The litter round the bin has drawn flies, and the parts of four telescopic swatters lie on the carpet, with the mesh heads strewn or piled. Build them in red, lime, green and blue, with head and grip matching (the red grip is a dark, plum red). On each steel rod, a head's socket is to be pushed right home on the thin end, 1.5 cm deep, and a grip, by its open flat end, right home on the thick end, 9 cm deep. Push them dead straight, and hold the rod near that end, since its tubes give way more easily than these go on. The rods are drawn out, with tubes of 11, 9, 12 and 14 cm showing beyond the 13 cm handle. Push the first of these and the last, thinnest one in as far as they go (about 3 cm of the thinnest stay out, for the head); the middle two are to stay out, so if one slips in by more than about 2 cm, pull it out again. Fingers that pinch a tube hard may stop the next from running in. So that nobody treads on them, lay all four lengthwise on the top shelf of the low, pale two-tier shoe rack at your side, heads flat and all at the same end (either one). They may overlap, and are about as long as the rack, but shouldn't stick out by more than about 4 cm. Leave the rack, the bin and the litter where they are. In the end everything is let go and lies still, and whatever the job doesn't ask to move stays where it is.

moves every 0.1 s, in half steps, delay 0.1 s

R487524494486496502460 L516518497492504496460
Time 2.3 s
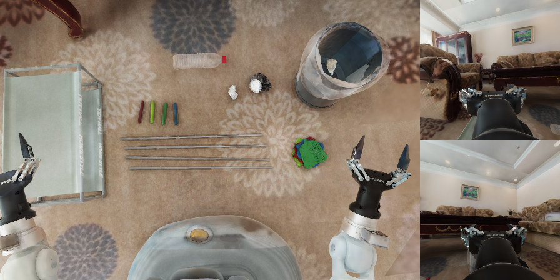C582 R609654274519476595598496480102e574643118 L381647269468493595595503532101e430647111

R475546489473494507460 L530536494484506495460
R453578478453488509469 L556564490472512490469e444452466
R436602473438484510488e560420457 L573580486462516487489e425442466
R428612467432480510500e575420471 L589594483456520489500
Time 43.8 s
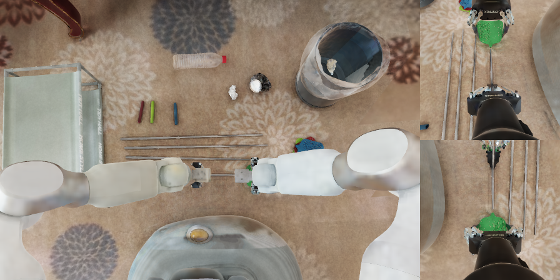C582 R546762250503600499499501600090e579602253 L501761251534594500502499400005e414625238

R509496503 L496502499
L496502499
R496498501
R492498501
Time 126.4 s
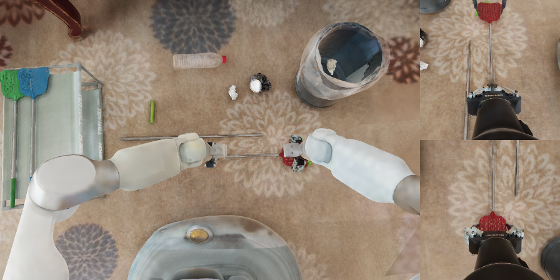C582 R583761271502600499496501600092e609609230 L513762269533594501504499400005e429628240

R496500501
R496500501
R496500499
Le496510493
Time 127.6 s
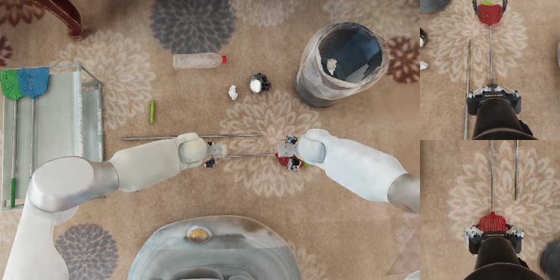C582 R578762271503600499496501600092e607610232 L512762269532595501505499400005e428630239

R417504496
R417504496
R444502497
R444502497
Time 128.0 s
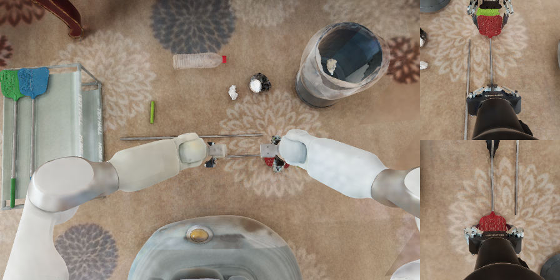C582 R564763270502600499496501600092e602613235 L512762269532595501505499400005e428630239

R442502498
R442502498
R446500497 L504498499e497508492
R444500495 L506496498e497508492
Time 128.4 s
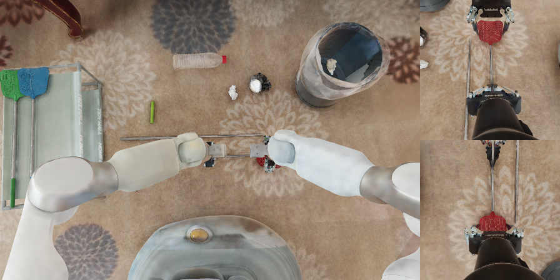C582 R558763270504600499496501600092e599615237 L511762270532595501505500400005e427630239

R439500495 L509496497
R441500494500498506490 L516494497
R443498494498498507490 L518492496
R444498495498496507490 L520490498
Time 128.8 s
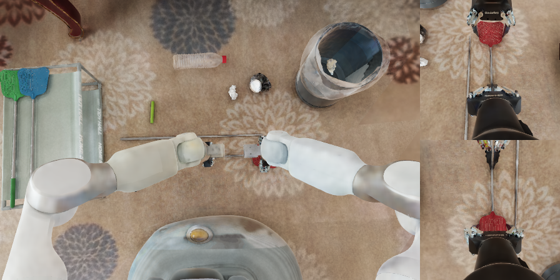C582 R554764270505600500497500600092e596616238 L510763270531595501505499400005e426631238

R444498495498496507490 L520490498
R446498495498498507490 L522490497
R446496495498498507490 L524490496
R446496495498498507490e478496516 L524488496
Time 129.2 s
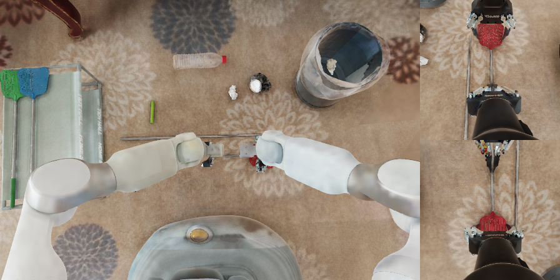C582 R550764270505600500497501600092e594617239 L509763270530595501505499400005e426631238

R449496494499496509490e480494517 L524488496
R456496495499494509490 L527488498
R461496496498496507490 L528488497
R463496495500498506490 L527488498
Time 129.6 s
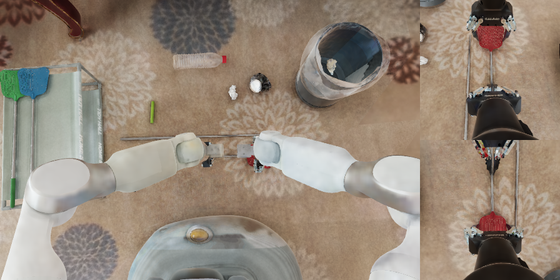C582 R548764270505600499497501600092e593616240 L509763269530595501505499400005e426631238

R465496495500498506490 L527488498
R465496495498496507490 L527488498
R465496495498496507490 L528488497
R465496495498496507490 L528488497
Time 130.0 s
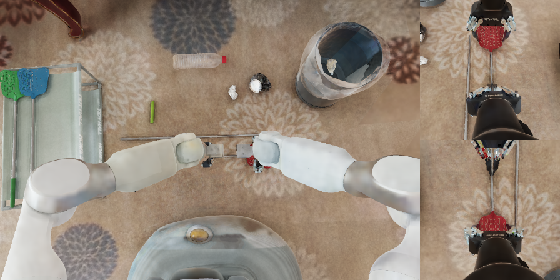C582 R548764270505600500497501600092e592616240 L509763269530595501505499400005e426631238

R465496495498496507490 L527488498
R465496495498496507490 L527488498
R484494497500496506514 L527488498
R503494497500496506510 L527488498
R514492498500498506509 L527490498
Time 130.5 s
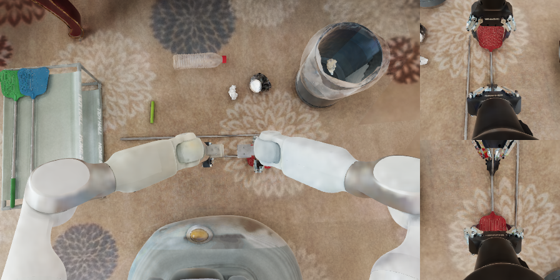C582 R547764270503600499496501600095e593616240 L511762269532595501505499400005e426631238

R537492505
R528480503 L493502504
R515468501499498503500 L495502504
R528454503499498504500 L495502504
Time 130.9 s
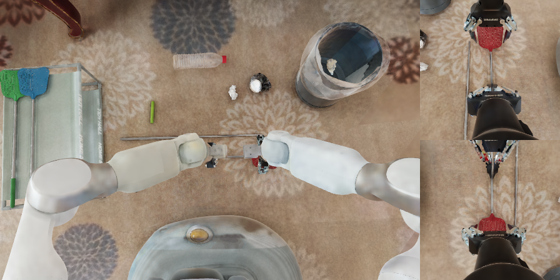C582 R551761270501600499496501600100e598612238 L513761269533594501504499400005e427631238

R550446505500500506500
R565448504e550444479 L478488499499502504496
R566456501499500504500e544450479 L459474497499502509496
R547470501 L433444501499496509496
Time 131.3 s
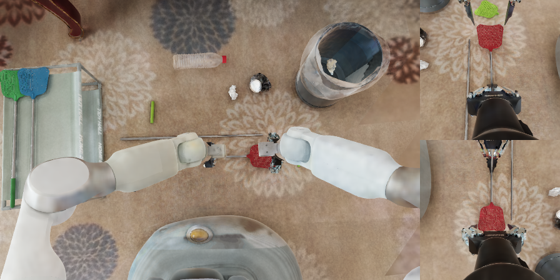C582 R560751270497600499496501600100e606604235 L510760269530595500504499400005e424628239

R539482502 L420420499499492509496
R515490499 L422398505501486504496
R508496499 L437384506501484497496
L435382502499482496496e414402495
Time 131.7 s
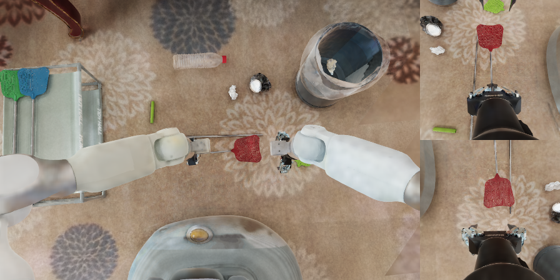C582 R566748270496600498496501600100e610600233 L493743271525597503513500401005e408617239

R504500501 L435382509499480498496e424394493
R504500501 L425388510502478499496
R504500501 L415398505499474498496
L403410507499468498496e421420446
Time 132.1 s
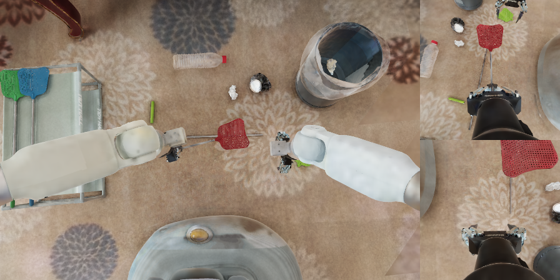C582 R566748270496600498496502600100e610600233 L477721273525597506529499404005e390599234

L398420515502464499496e429418444
L382444514502460499496
L373462512502454499496
L367480512500450500496e445464423
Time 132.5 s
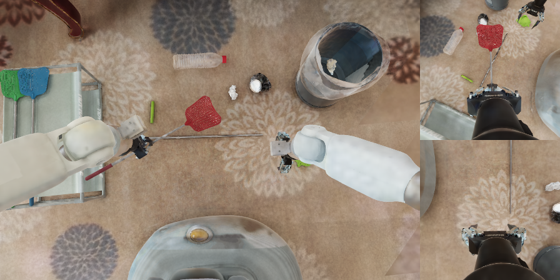C582 R566748270496600498496501600100e610600233 L453707276522596514555499417005e375586221

L370488515501450497496e459460433
L362498516502450499496
L358502515501450502496
L361502519501450502496
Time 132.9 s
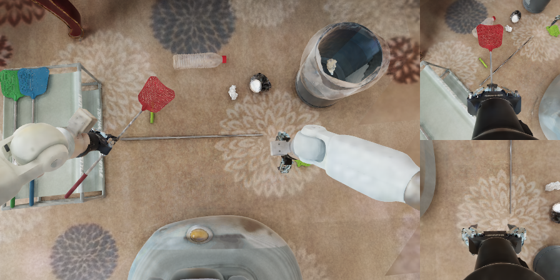C582 R566748270496600498496501600100e610600233 L426705278517596521581499442005e366581206

L361504521502450499496e483484455
L359506519502450499496e486482465
L354508517501452502496
L356508518503452501496
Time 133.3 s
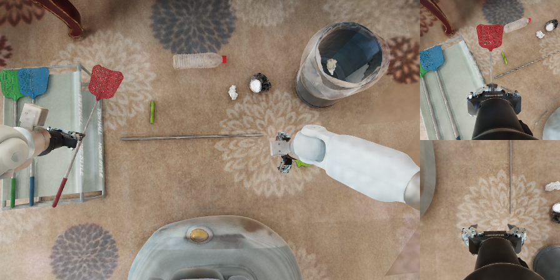C582 R566748270496600498496501600100e610600233 L398706281509596526596498474005e362579197

L356510518503452501496
L382518514501462502496
L408522514501470502496e506496517
L444528508501482502496e509496527
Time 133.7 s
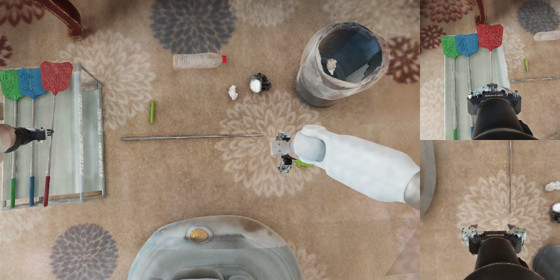C582 R566748270496600498496501600100e610600233 L374709284501596528600498504005e361580194

L462528506501490502496
L484532503
Re496492506 L489534499
Re496492506 L496520499
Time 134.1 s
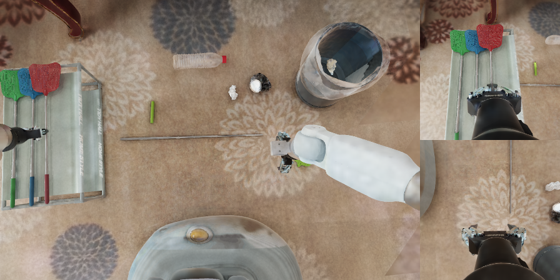C582 R566748270496600498496502600100e610600233 L367714285498596528599499510005e362580198

L496508499
hold
hold
hold
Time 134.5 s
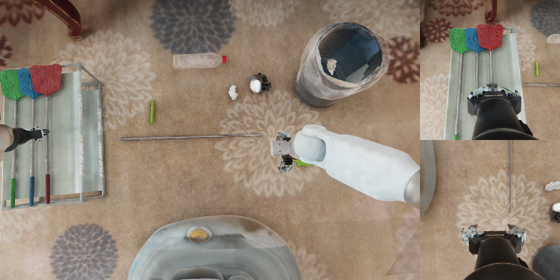C582 R566748271496600498495501600100e609599234 L367716285498596528599499511005e363581199

hold
hold
hold
hold
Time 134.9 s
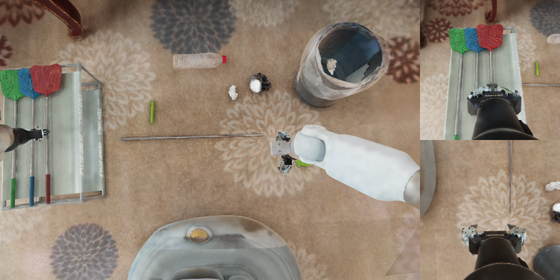C582 R566748270496600498496502600100e609599234 L367716285498596528599499510005e363581199

R474502504501500504500 L500500500500500500516
R450504508500500506500 L500500500500500500516
R406508516499498509460 L500500500500500500513
R381512522499500511460
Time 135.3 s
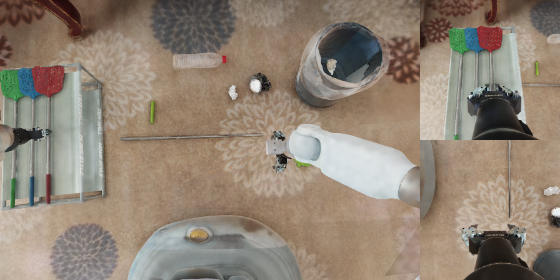C582 R559748272493600498495501600096e606601236 L367716285498596528599499510018e363581199

R361512525500500513460 L502476499
R363514526500500513460 L503452501500502500500
R362514529500498513460e437554521 L521446514498524501500e501468497
R364516528500500513472e434556518 L539454523494544500500e510464524
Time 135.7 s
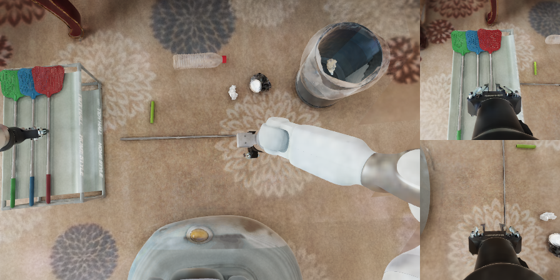C582 R532751277484599498494501600041e594608243 L368711285499596527600499507020e362579198

R363516526498502513487 L552472529490562501505
R361514527500500513500 L552488536491570503505
R360512529500500513500 L554498535491572505500
R361512527498500513500 L552496537492572507500e562468598
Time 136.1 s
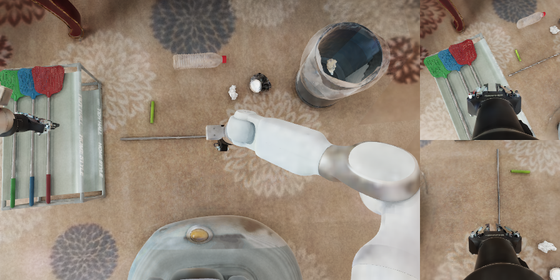C582 R503753282475597498494501600021e578618246 L380706291510598519592498461024e368574209

R370512528500500513500 L552496537492572509500e572468598
R381514529499502511500e410550490 L551492540493572511500
R415514518499502509500e432544487 L552496537493572511500
R443512513500502506500 L554498537496572512500
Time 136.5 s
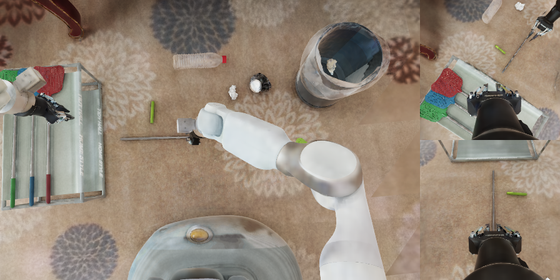C582 R477755287467594497493501600021e561626247 L393706298512599507559499420024e381569227

R482510508 L554500535496572512500
R492504503 L556500534497572511500
R504502499 L554500537500574513500
L556498534500574513500
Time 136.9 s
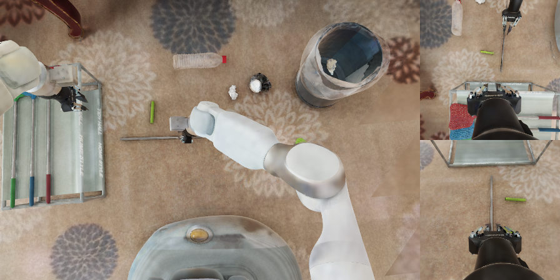C582 R472756289465594498494500600021e555629246 L405706305505600500509499400024e396568239

L558500536502572512500
Re504512492 L558502536504572511500
Re503512491 L557534534504572511500
L560564535506572511500
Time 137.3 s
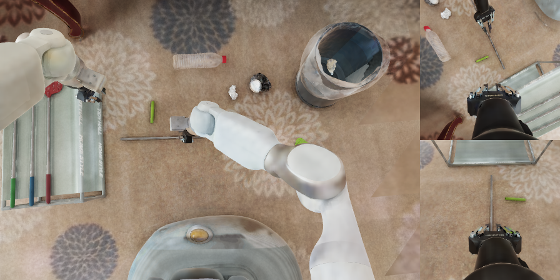C582 R472756289465594498493500600021e556629246 L418707313497600501456500410024e410570247

L559600531508574510500
L557612534509574508500
L557620532509572508500
L557618538511572507500
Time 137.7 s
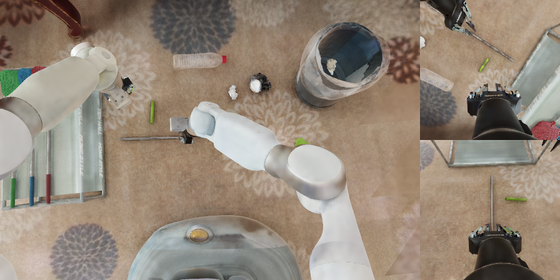C582 R472756288465594497494501600021e556630245 L431727319494599510416500446024e424584253

L554610537510568505500e550622492
L548602537509564503500e543628477
L534570533509544501500
L522544529509528501500
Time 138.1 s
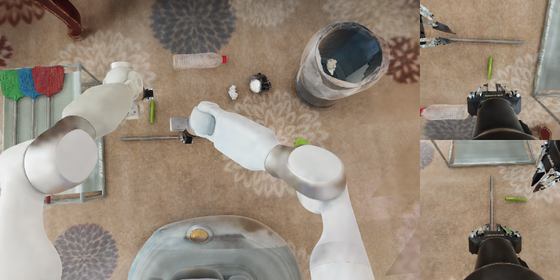C582 R472756289465594497494500600021e556630245 L442750324498598518400500492024e435607251

L506514523506512500500
Re500508494 L497504509
Re500508494 L496496508
hold
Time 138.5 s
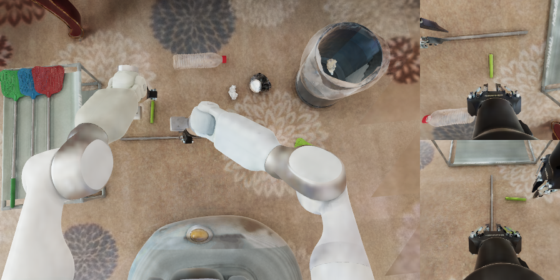C582 R472756289465594497493500600021e556631245 L444753327500598521400500500024e439615249

hold
hold
hold
R503514501 L499514490
R504528501 L498530482
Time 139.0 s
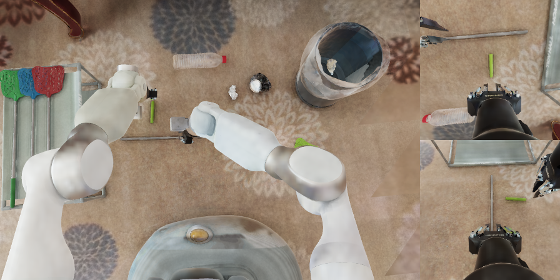C582 R472757289465594497494500600021e556631244 L444754327500598521400500500024e439615248

R508540497 L498544475
R508542497 L499546479
R508538499 L501536491
R506530500 L500526500
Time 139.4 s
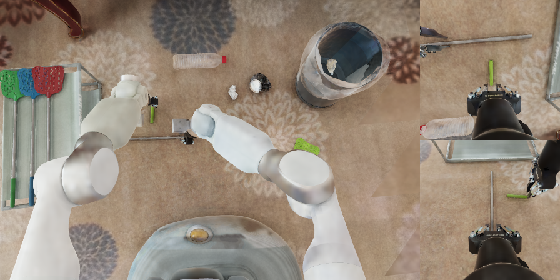C582 R473763288465593497494500600021e552634243 L444762322500598520400500500024e440622245

R506520500 L499512509
R504514499 L499506509
R502508499499502498479 L499500509503500501476
R502504499499502498479 L501500502500502500476
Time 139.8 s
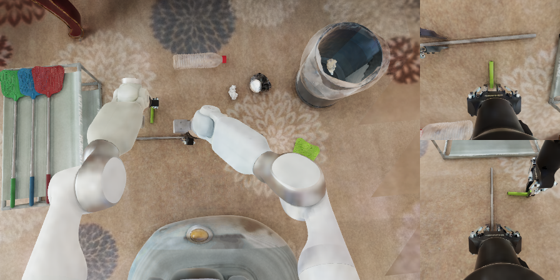C582 R473766288465594497494500600016e549636241 L444765322500598521400500500020e441629242

R502502499500500500488 L501500502500502500485
R500502500500500500494e502508493 L499498503500500500490
R500502500500500500494 L501498502500500500489
R501502497498502501494 L501498502500500500489
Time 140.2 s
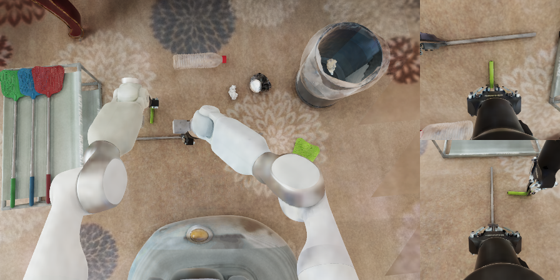C582 R473767289465594498494500600007e549637241 L444765322500598520400500501011e442629241

hold
hold
R504488499 L499478498500498500490
R504474499 L496456495500494500490
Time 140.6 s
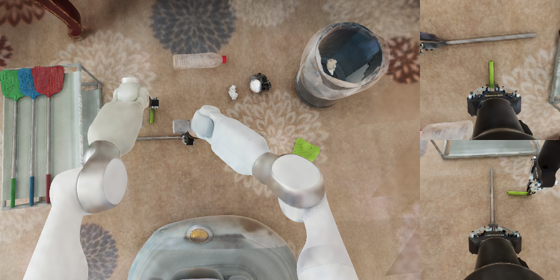C582 R473767288465594497495501600007e550637241 L444765323500598521400499501011e440627242

R517464488 L480442465500474494490e416378547
R527460474 L467448425497454491490e389384526
R545474458 L462474392495442485490
R545484451 L467492393499436484490
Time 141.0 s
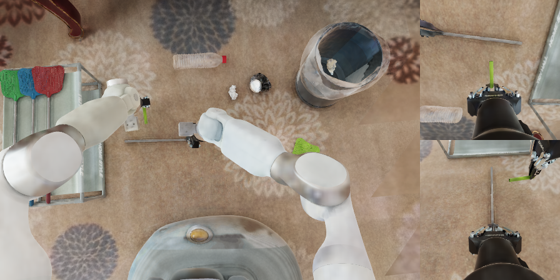C582 R480762284466594497495501600007e562634241 L437753317497597523403503476011e425607249

R548492448 L452506385501432485490
R553496444e577502470 L453502396504432486490
R552496447e570502469 L453502396506432485490
R544494454 L454500399506434487490
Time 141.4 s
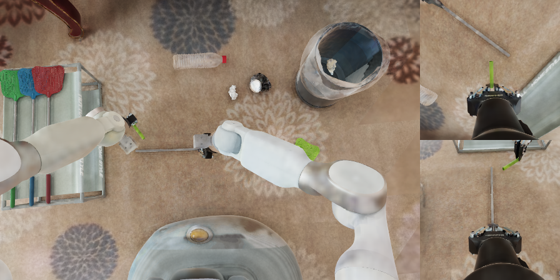C582 R492761274466594497495501600006e577633237 L426752298495597526427514433011e405600244

R528494470 L451504396507432489490
R518496479 L454504399510432491490
R505496490 L454510399510434492490
R499496496 L453518402511434494490
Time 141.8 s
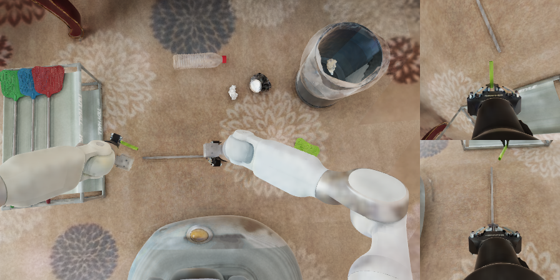C582 R499761268466594497495502600006e585632234 L414753280487595529469524408011e389602233

R494496502 L472530421508446497490e476540459
R497496503 L486540439506460498490e500542481
R497498503 L513526475504480499490
R497498503 L520514485500492500490
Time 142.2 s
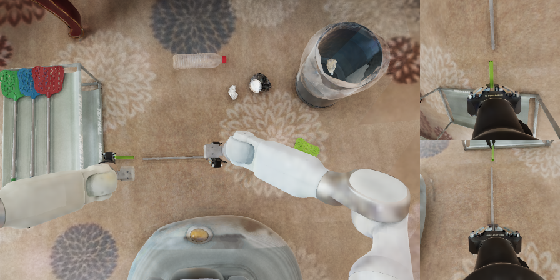C582 R499761268465594497495502600006e586632233 L409758266479593529503530405011e384610225

R497498503 L520500504
R497498503 L508502497e509498510
Le507496508
hold
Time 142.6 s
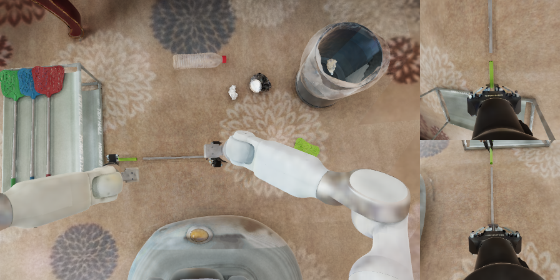C582 R499761268465594497495501600006e586632233 L412759265478593528505530405011e386611226

hold
hold
Le516488522
Le533476544
L499498504e545472553
